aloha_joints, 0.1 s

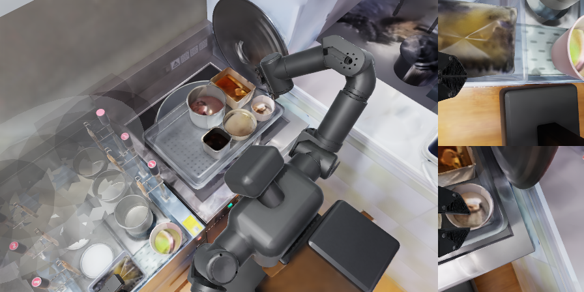R joints 2 -142 3 -129 121 -49 -45, 331 -456 268, 1 -32 -95, -94 33 -13, 20. L joints 57 61 48 -97 1 -21 -81, 211 499 56, 0 -38 -93, -100 2 -1, 1. Camera -102 314 1331, 35 -35 -87, -71 -71 0
[0.990, 1.058, 0.833, -1.699, 0.016, -0.371, -1.414, 0.01, 0.033, -2.472, 0.050, -2.254, 2.116, -0.852, -0.777, 0.18]

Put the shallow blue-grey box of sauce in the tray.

[1.000, 1.042, 0.898, -1.735, 0.039, -0.352, -1.463, 0.00, 0.033, -2.472, 0.050, -2.254, 2.116, -0.852, -0.777, 0.18]
